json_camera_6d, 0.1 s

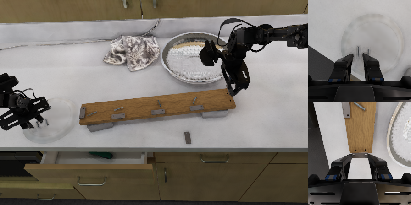R 258 -49 786, 5 62 78, -9 -78 62, 45. L -422 74 832, -14 35 92, 83 -47 31, 26. Camera 715, -6 -61 -79
{"right": {"position": [0.258, -0.049, 0.786], "rotation": [-0.994, 0.105, -0.015, -0.091, -0.776, 0.625], "gripper": 0.045}, "left": {"position": [-0.422, 0.074, 0.832], "rotation": [-0.543, -0.809, 0.226, 0.828, -0.470, 0.306], "gripper": 0.026}}

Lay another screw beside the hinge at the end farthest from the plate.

{"right": {"position": [0.265, -0.052, 0.791], "rotation": [-0.995, 0.096, -0.016, -0.085, -0.781, 0.619], "gripper": 0.035}, "left": {"position": [-0.422, 0.074, 0.832], "rotation": [-0.543, -0.809, 0.225, 0.828, -0.471, 0.305], "gripper": 0.027}}
